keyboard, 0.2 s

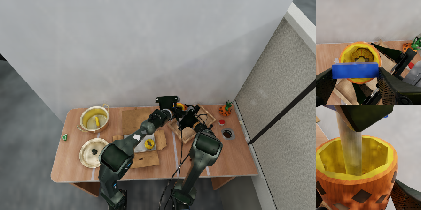R 140 897 562, -47 34 82, 60 -56 58, 82. L 93 820 520, 40 69 61, 91 -36 -20, 56. Camera 1001, 0 83 56, 100 0 0

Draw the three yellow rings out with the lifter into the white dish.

R> x22 L> x16
